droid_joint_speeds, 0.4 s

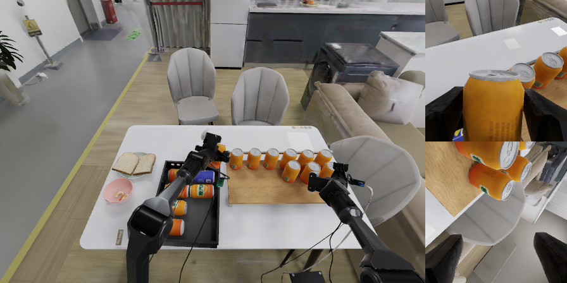R joints 0 79 -57 -59 40 -33, 368 -423 233, 59 -59 -55, 64 -7 76, 82. L joints -22 111 -96 -4 23 3, 521 52 228, 74 -35 -57, -43 -90 0, 65. Camera -82 75 895, 70 0 -71, 1 -100 1

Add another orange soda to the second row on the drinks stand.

[-0.30, -0.20, 0.07, 0.36, -0.16, 0.18, 0.01, -0.19, 0.14, -0.13, -0.06, -0.39, 0.06, 0.71]
